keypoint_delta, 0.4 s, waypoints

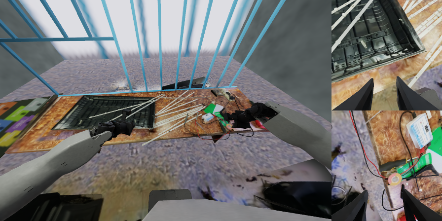R 449 516 346, 0 96 29, 14 -29 95, 48. L -221 517 326, 17 76 63, 96 1 -27, 33. Base. Head 0 49. Camera 706, 0 75 66, 100 -1 0

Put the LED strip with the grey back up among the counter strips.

R500500500501499504499501496 L500500500496500501504500499 B520506498
